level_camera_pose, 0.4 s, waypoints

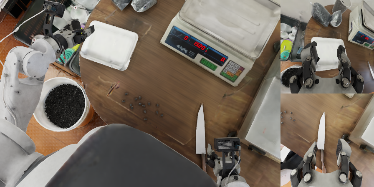R 262 875 -35, -2 73 68, 100 -1 3, 55. L -192 839 372, 55 51 66, 83 -43 -35, 52. Camera 991, 0 99 16, 100 0 0
R566719241498573568600499503055 L452710343555551566583457465052

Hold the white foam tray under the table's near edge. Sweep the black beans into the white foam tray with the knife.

R559728228488577563598500518048 L437723338554551566581446476034
